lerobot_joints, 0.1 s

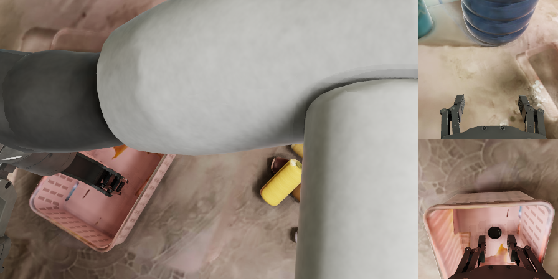R joints 91 -8 -115 -93 12 26 61, 253 101 29, 1 0 -100, 33 95 0, 30. L joints 75 33 -82 -125 -52 33 -53, 257 438 240, 74 -30 -60, -36 -93 1, 72. Camera 187 -178 692, 18 24 -95, 20 -96 -20
{"right_j1.pos": 91.3, "right_j2.pos": -7.8, "right_j3.pos": -115.1, "right_j4.pos": -93.3, "right_j5.pos": 11.8, "right_j6.pos": 26.1, "right_j7.pos": 61.2, "right_grip.pos": 41, "left_j1.pos": 74.6, "left_j2.pos": 33.0, "left_j3.pos": -81.7, "left_j4.pos": -125.1, "left_j5.pos": -52.3, "left_j6.pos": 33.5, "left_j7.pos": -52.9, "left_grip.pos": 100}

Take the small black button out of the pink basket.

{"right_j1.pos": 89.2, "right_j2.pos": -7.8, "right_j3.pos": -115.3, "right_j4.pos": -92.7, "right_j5.pos": 9.5, "right_j6.pos": 26.0, "right_j7.pos": 61.8, "right_grip.pos": 40, "left_j1.pos": 74.6, "left_j2.pos": 33.0, "left_j3.pos": -81.7, "left_j4.pos": -125.1, "left_j5.pos": -52.3, "left_j6.pos": 33.5, "left_j7.pos": -52.9, "left_grip.pos": 100}
